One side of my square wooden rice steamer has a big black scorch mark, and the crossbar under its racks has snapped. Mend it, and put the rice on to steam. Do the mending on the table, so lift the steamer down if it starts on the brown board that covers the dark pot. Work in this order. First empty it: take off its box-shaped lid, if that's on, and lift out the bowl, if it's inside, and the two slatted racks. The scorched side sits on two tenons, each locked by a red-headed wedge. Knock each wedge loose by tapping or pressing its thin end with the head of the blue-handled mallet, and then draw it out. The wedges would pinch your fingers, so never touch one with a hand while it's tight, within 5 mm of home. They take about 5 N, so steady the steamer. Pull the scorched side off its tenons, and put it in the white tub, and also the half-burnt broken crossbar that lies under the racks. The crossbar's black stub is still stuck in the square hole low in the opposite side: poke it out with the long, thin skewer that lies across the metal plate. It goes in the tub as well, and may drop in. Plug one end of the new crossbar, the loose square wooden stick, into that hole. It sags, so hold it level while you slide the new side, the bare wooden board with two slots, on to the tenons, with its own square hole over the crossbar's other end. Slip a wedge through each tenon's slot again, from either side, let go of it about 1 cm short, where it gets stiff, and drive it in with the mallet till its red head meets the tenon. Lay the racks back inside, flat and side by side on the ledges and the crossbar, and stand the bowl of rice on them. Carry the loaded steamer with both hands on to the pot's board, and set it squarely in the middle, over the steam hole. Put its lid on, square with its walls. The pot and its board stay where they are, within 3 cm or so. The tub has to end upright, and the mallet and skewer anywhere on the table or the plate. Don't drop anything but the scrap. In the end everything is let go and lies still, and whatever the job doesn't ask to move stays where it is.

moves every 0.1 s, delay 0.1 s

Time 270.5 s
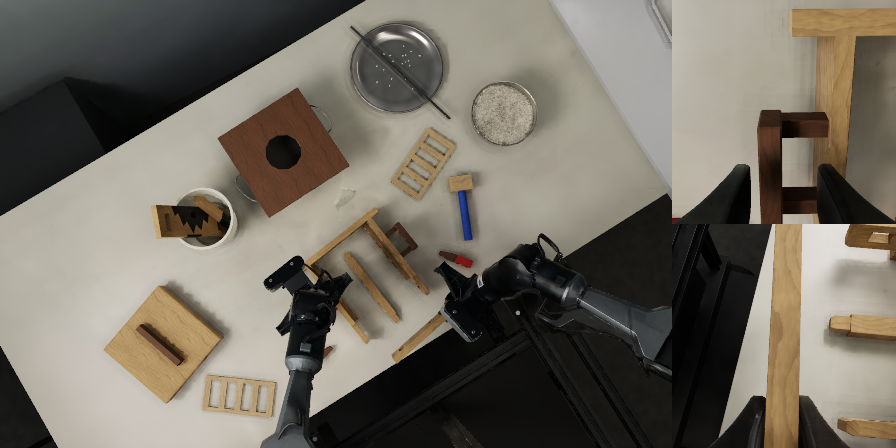C584 R551806239460584464434501575012 L489811244500600503579498561029

L500497496
L500497497
L500497497
L500497497
L500497497
L500497497
L500497497
L500497498
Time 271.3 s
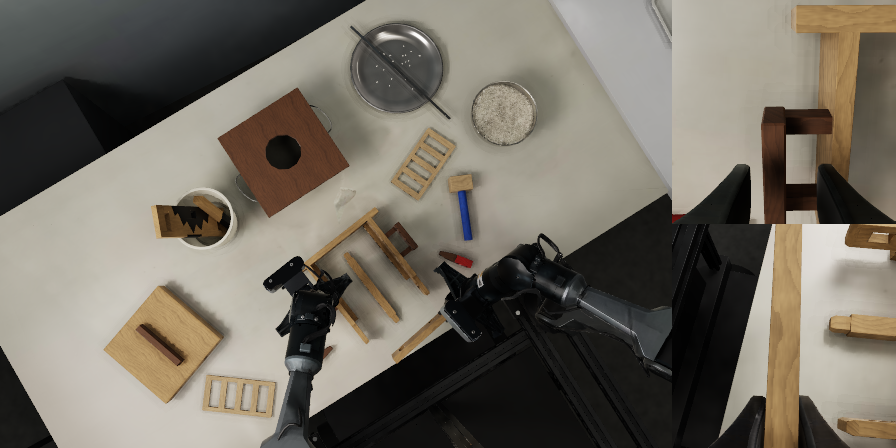C584 R551806239460584464434501575012 L489811244500600502579499561029

hold
hold
hold
hold
R500502500 L510493509503500500512
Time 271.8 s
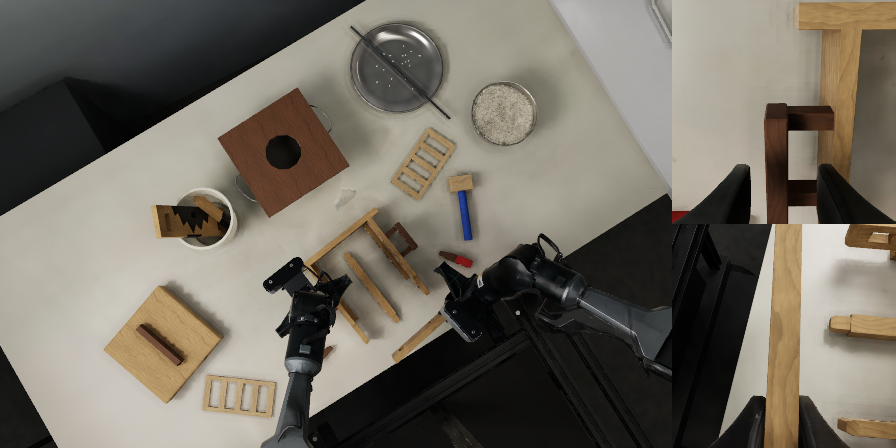C584 R551806239460584464434501575012 L489811243500600502579499561029

R500504500 L521487518505500500512
R500505500 L527485523506500500506
R500506502 L530497525503500501500
R499506503 L530510525
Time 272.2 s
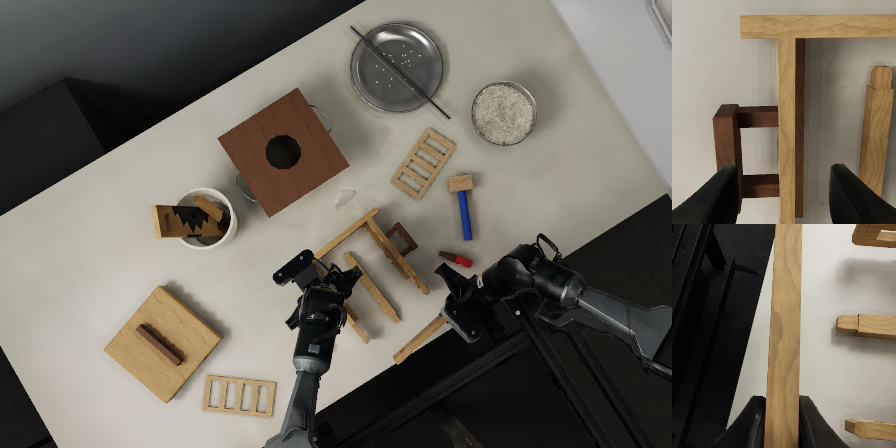C584 R552807238461584462433502574012 L495806250501600508579494561041

R499506503 L530517525499500503500
R498504503 L522515517
R498503504 L516518513
R498503504 L512520511
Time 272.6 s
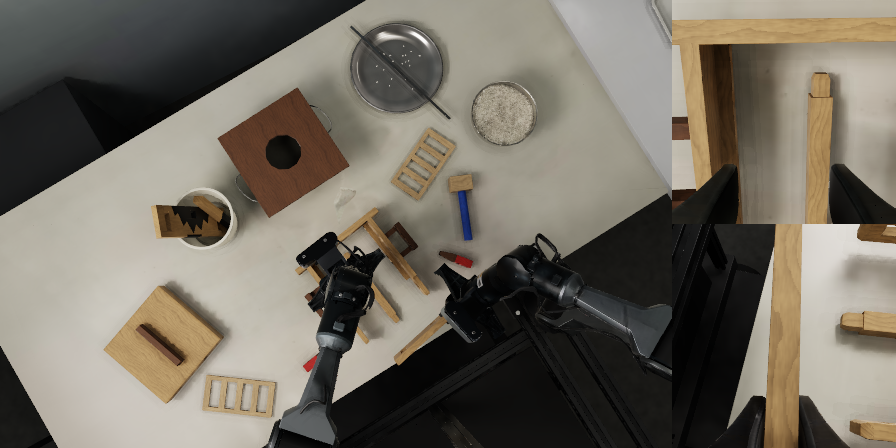C584 R552809238461584462433502574012 L504809257500600508579495561041

R499503504 L511521511499499502500
R499503504501500501490 L511519511
R499503504 L510516510
R498503504 L508513509
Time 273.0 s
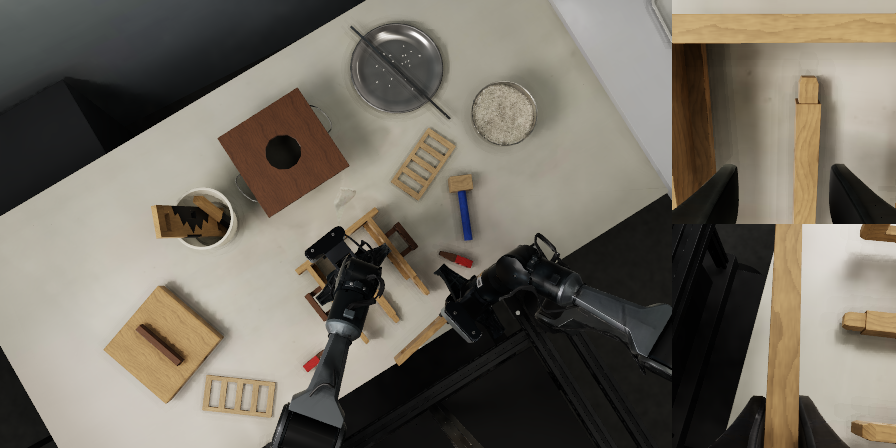C584 R552809238461584462432502573012 L507815259498600506579498562041

R498502504 L507512508501500501500
R498502504 L507511507
R499502504 L506510506
R499504504 L505508505
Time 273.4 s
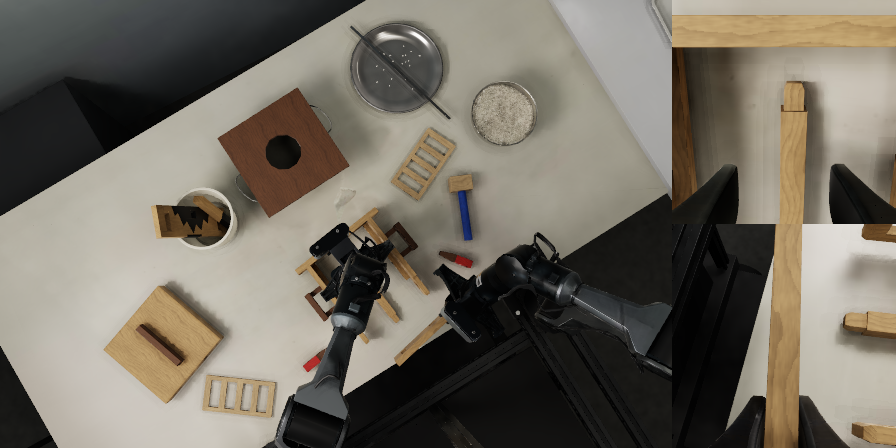C584 R552810237461583461432502573012 L508817261497600506579499562041

R499506505 L503506504
R499505505 L502504504
R499503505 L502504503
R498502505 L502504503
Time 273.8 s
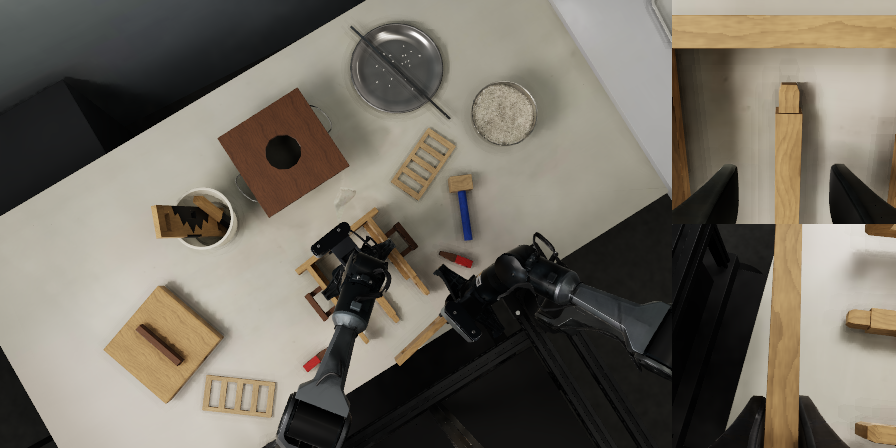C584 R552811237461583461432502573012 L509818261497600506578499562041

R498501505 L502505502
R498501505 L502505502
R499501504 L502505502
R499501504 L502505502
R499501504 L502505502
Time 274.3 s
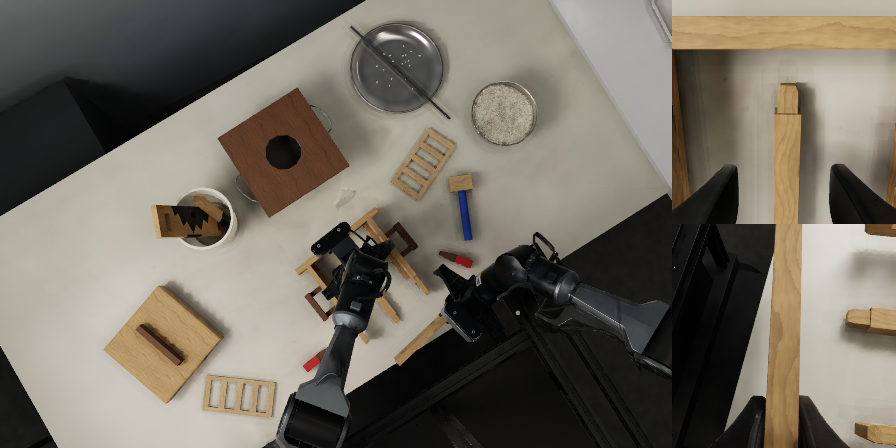C584 R552811237461583461432502573012 L509818261497600506579498562041

R498500505 L502504502
R498500505 L501503501
R498500504 L501503501
R499500503 L501503501
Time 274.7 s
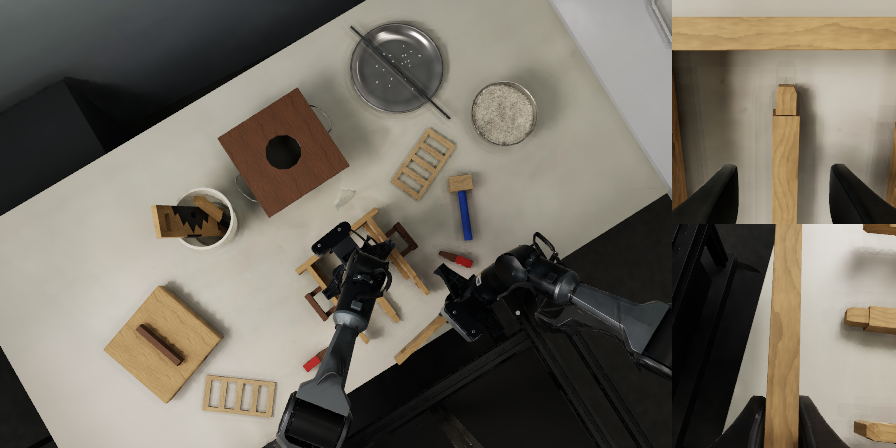C584 R552812238461584462432502573012 L509818262497600506579498562041

R499500503 L501502501
R499500503 L501503501
R499500503 L501503501
R499500503 L501502501
R499500503 L501502500
R499500502 L501502500
L501502500
L501502500
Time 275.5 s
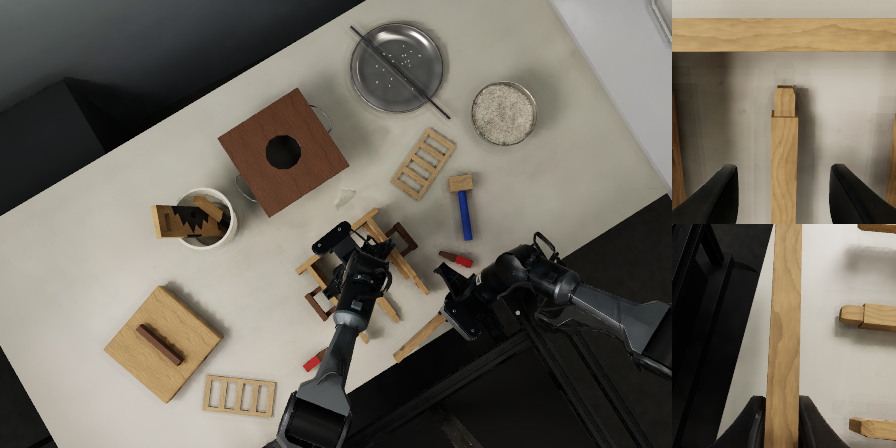C584 R552812238460584462433501574012 L509819262497600507579498562041

L501502501
R500501500 L501514500
R500503500 L501523499
R500503500 L501528498
R500503500 L501527497
R500503500 L500523497
